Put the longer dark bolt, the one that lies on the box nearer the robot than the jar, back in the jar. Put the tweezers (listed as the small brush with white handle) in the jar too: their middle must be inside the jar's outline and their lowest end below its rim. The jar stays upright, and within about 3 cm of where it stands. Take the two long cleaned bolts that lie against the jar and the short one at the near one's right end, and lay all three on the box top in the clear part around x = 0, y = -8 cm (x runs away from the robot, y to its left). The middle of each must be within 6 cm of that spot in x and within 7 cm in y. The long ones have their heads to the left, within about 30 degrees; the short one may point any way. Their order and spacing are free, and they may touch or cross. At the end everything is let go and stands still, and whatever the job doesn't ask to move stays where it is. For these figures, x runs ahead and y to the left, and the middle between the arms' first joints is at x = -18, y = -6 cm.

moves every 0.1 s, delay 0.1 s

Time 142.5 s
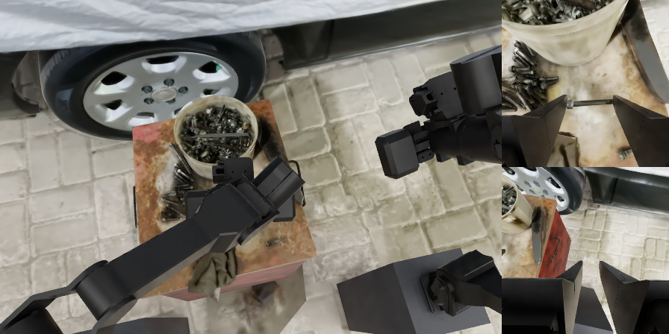C569 R565646319481587546593500538020 L497685302494590543600504507054

L538510475
L526520484
L511522494
L504517498
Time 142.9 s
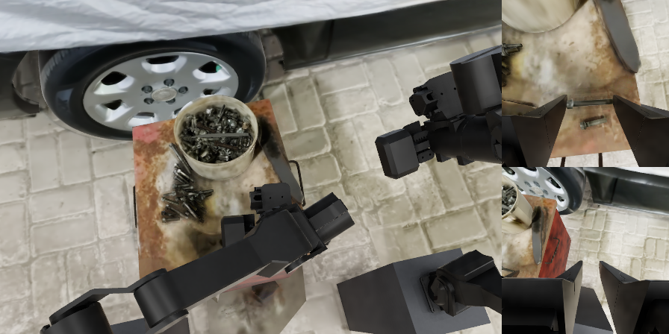C569 R565646319481587546593500538020 L511691292493591541600504508054

L501508501
L501502500
L502498500
hold
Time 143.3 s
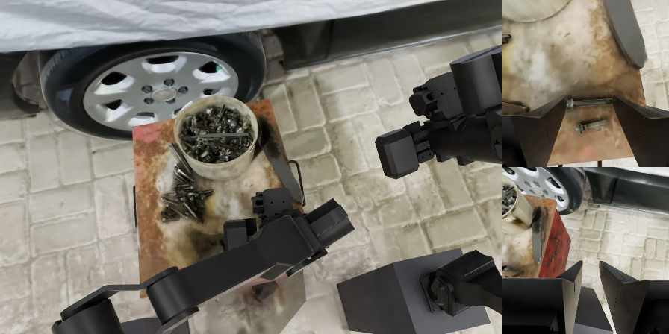C569 R565646319481587546593500538020 L511693293493591541600504509054

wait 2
L501499500500500499533
L500498500500500499533
L500489500500500500522
L499481500
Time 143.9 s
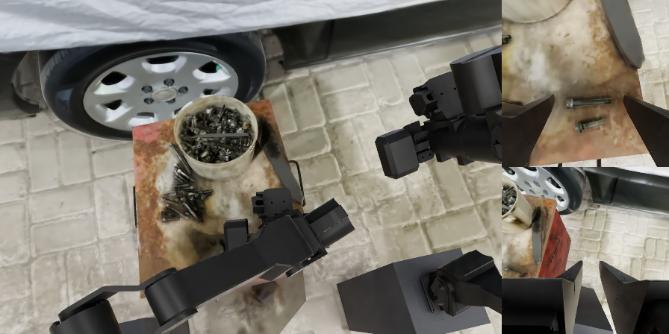C569 R565646319481587546593500538020 L511692293494591542600503509087

L483479507501510499500
L467481513503519499500
L452491519504527500500
L447498522505529500500
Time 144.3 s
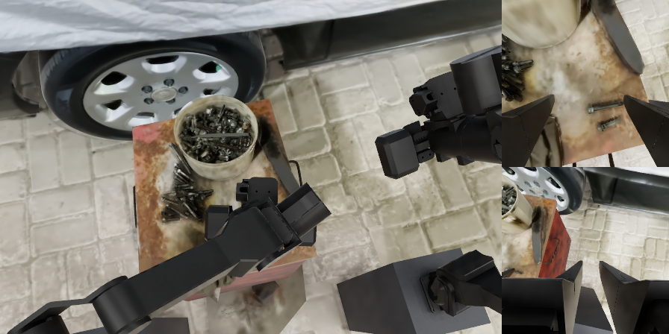C569 R565646319481587546593500538020 L500684297504590544599502487086

L445504526504530499500
L448503529504530499500
L451503534504528499500
L453503536504527500500
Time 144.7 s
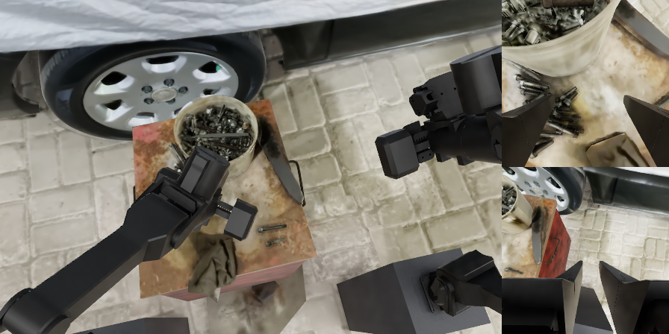C569 R565646319481587546593500538020 L481686307522588542588500452086

L455503537504525500500
L457502537503524499500
L466503532502520500500
L474503528502517500500
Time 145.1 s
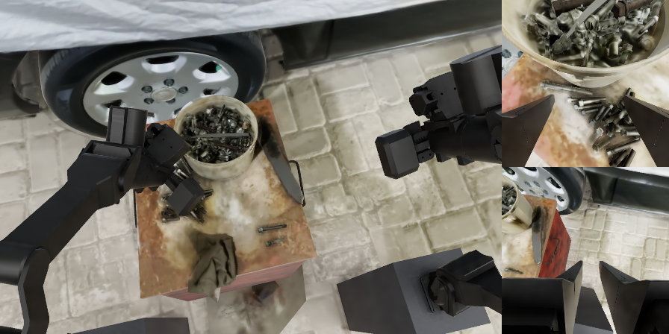C569 R565646319481587546593500538020 L465687322538586535566501425086

L491504518501510499500
L504505510501504499500
L508504503
L502501502
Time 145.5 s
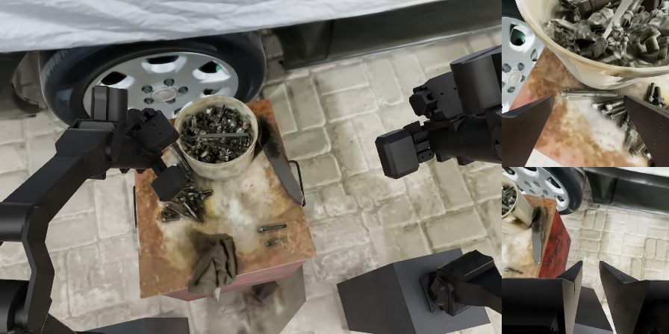C569 R565646319481587546593500538020 L462689329543585531557501418086

hold
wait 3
L501502499
L502504500
L503504500500499499500
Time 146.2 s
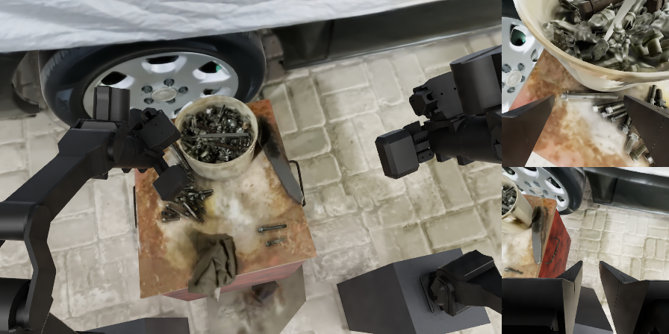C569 R565646319481587546593500538020 L462689329543585531557501418086

L503503501
L502503501501499499500
L502504500
L502504500
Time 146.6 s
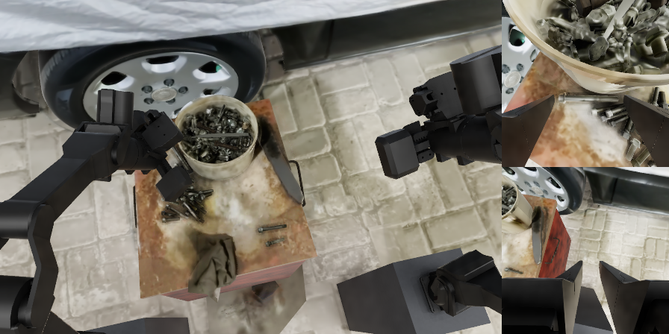C569 R565646319481587546593500538020 L463691329544584532558501418086

L501504500
L501503499
L501502498
L503502497
